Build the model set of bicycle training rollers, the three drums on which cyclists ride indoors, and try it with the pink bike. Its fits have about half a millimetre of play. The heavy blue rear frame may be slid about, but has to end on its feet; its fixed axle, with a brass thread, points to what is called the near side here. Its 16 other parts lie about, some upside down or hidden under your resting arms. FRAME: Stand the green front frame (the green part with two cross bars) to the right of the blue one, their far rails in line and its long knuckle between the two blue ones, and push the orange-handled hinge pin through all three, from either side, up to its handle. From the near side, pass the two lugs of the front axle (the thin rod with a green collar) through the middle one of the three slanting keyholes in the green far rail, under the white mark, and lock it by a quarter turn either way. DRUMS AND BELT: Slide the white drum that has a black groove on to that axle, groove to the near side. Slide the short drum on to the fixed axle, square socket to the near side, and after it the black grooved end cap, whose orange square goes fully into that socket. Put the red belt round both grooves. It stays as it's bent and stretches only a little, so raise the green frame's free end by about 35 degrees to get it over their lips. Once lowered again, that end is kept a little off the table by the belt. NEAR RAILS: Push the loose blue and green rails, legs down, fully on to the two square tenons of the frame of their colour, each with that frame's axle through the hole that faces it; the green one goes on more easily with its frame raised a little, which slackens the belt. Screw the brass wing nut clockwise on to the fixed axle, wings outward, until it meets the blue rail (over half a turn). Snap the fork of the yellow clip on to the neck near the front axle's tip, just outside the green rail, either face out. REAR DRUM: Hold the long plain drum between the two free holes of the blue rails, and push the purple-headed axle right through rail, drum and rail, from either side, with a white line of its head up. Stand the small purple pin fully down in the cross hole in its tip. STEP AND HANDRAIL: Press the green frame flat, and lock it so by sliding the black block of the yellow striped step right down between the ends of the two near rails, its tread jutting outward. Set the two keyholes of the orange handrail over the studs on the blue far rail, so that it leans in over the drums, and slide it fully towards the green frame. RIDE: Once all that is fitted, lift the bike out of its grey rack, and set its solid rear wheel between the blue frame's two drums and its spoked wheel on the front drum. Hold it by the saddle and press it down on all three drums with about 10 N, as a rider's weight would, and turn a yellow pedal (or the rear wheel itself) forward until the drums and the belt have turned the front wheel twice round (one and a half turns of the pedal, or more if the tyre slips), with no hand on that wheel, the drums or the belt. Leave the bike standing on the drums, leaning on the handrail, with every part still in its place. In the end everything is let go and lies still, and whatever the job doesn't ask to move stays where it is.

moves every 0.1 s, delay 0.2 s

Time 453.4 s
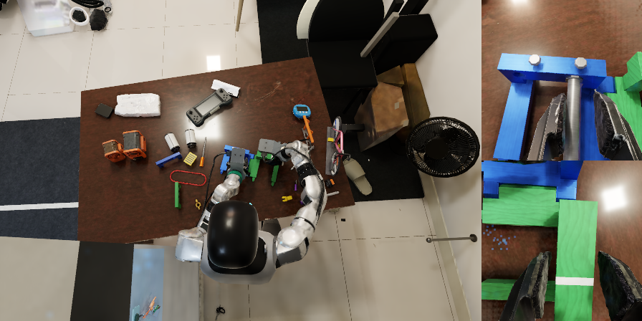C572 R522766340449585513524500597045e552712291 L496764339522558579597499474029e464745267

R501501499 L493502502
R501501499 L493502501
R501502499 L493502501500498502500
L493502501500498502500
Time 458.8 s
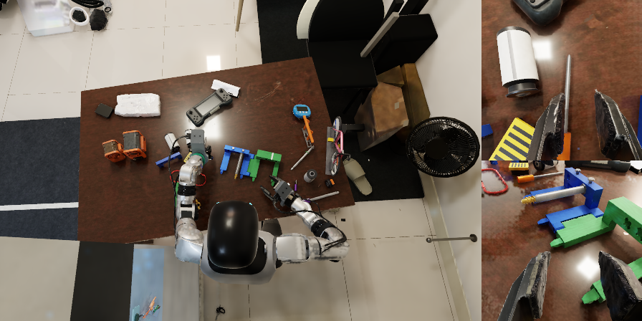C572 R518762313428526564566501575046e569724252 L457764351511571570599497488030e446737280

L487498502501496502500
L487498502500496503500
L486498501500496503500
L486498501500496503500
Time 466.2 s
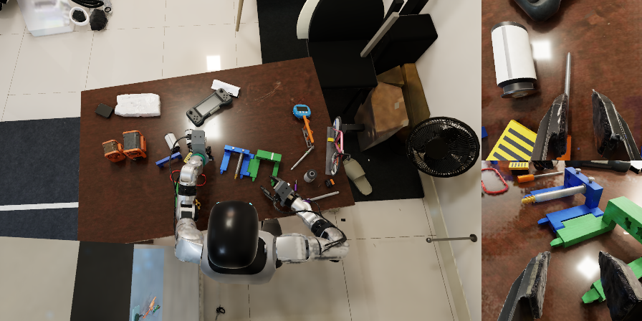C572 R518762313428526564566501575046e569724252 L458766352512571570599496487025e446737279

L490498501501497502500
L486498501500497503500
L484498502500496503500
L484498502500496503500
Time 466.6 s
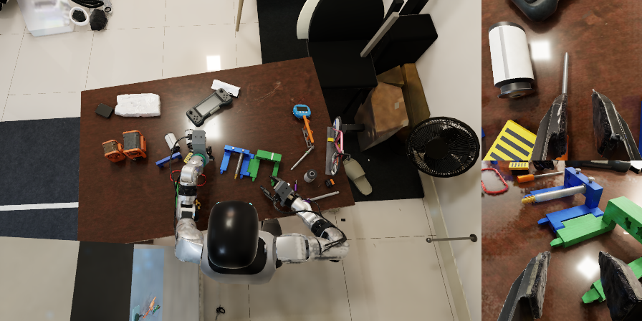C572 R518762313428526564566501575046e569724252 L458766351512570570599496487025e447738279

L486498502500496503500
L487497502501496503500
L487497502501496503500
L487497502501496502500
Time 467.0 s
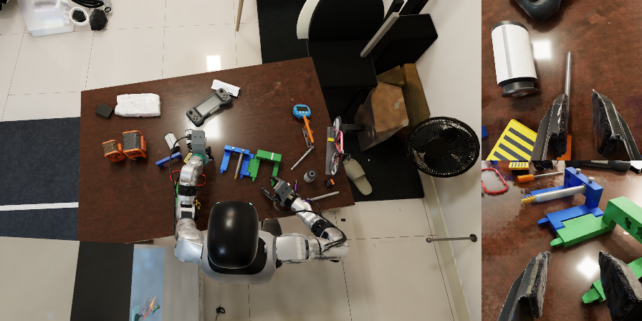C572 R518762313428526564566501575046e569724252 L458766351511571570599497487025e446737279

L487498502500496502500
L487498502500496502500
L487498502500496502500
L487498502500497502500
L487497502500497502500
L490498501501497502500
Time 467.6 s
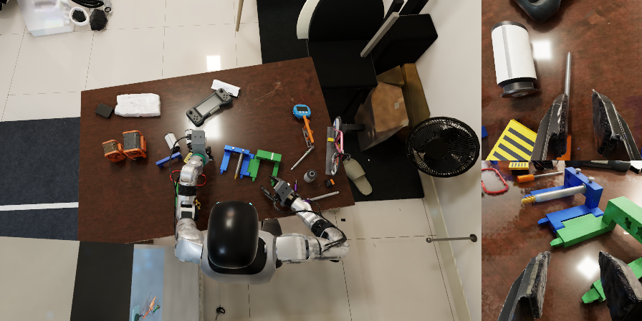C572 R518762313428526564566501575046e569724252 L457766352511571570599497488025e446737279

L492498501501497502500
L492498502501497502500
L491498502501498502500
L491498502
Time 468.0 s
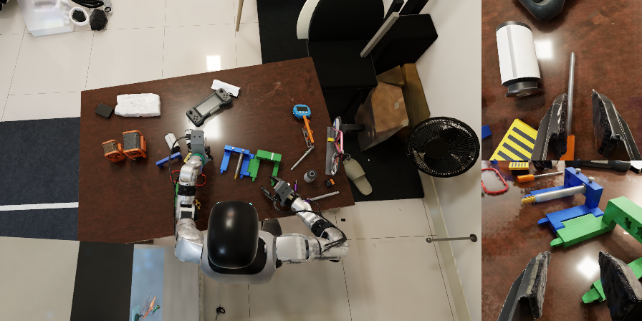C572 R518762313428526564566501575046e569724252 L457766352510571570599497488025e446737279

L491498501
L492499501
L492499501500498502500
L491499501500498502500
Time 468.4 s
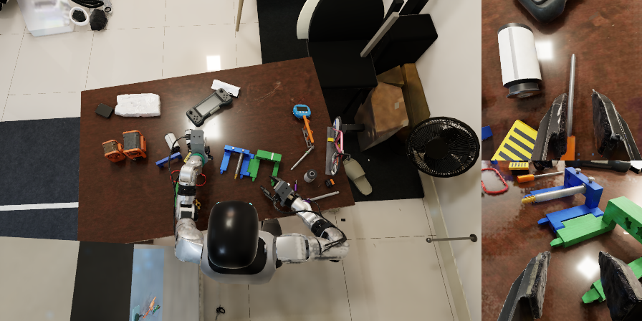C572 R518762313428526564566501575046e569724252 L456766352510571570599497488025e446737279

L492499501500498502500
L492498501
L493499501
L495499500
L494498501
L494498501
L491499501
L490498501500498502500
L490498501500498502500
